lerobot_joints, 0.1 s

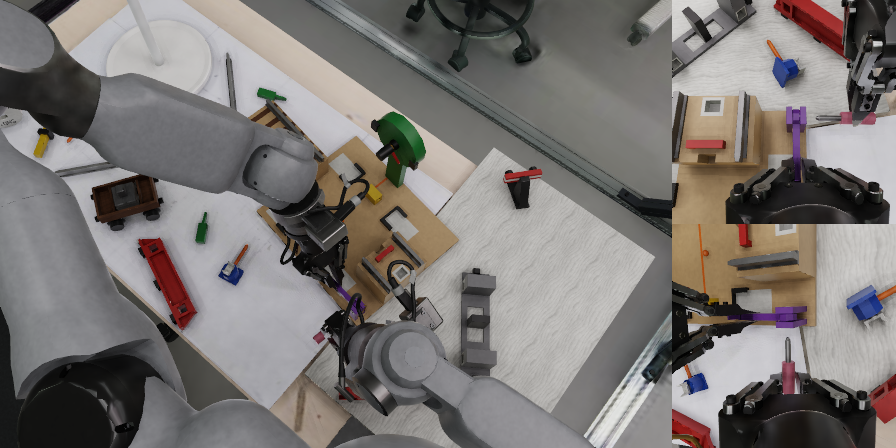R joints -9 72 -60 115 144 13 68, 236 175 50, 2 44 -90, -16 -88 -44, 14. L joints 130 25 -61 -114 -33 11 37, 308 214 39, -5 -37 -93, -99 16 -1, 8. Camera 91 35 1016, 29 24 -93, 64 -77 0
{"right_j1.pos": -8.9, "right_j2.pos": 72.2, "right_j3.pos": -59.5, "right_j4.pos": 114.6, "right_j5.pos": 143.9, "right_j6.pos": 13.4, "right_j7.pos": 67.5, "right_grip.pos": 16, "left_j1.pos": 129.8, "left_j2.pos": 25.2, "left_j3.pos": -61.1, "left_j4.pos": -114.1, "left_j5.pos": -33.1, "left_j6.pos": 10.9, "left_j7.pos": 36.6, "left_grip.pos": 9}

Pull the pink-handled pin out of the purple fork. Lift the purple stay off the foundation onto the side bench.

{"right_j1.pos": -8.5, "right_j2.pos": 72.0, "right_j3.pos": -59.8, "right_j4.pos": 114.9, "right_j5.pos": 144.0, "right_j6.pos": 13.7, "right_j7.pos": 67.6, "right_grip.pos": 11, "left_j1.pos": 129.8, "left_j2.pos": 25.2, "left_j3.pos": -61.1, "left_j4.pos": -114.1, "left_j5.pos": -33.1, "left_j6.pos": 10.9, "left_j7.pos": 36.6, "left_grip.pos": 0}
